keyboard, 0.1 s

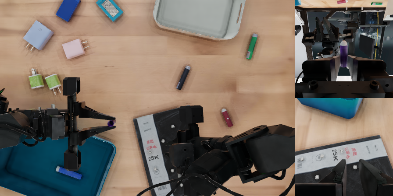R 58 767 -146, -63 77 -10, -5 9 99, 16. L -70 702 -81, 100 3 0, 0 -1 100, 13. Camera 858, 1 100 -4, 100 -1 0

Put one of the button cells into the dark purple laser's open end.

R> d6 f5 s5 i1 l4 x1 L> x13
